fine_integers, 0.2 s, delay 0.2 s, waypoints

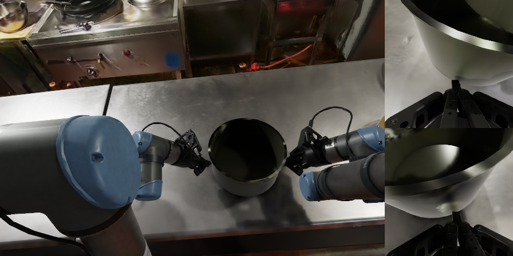R 446 -222 27, 20 61 -77, 93 -36 -4, 0. L 441 52 29, 23 -61 -76, -92 -40 4, 0. Camera -18 -7 827, 61 12 -78, 7 -99 -10
44568,-22193,2743,-21670,-14627,-7474,13,44092,5178,2925,21971,-14224,7710,37

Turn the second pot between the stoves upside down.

44930,-21917,3915,-21581,-14299,-6640,30,44404,4936,4035,21834,-13935,6871,3
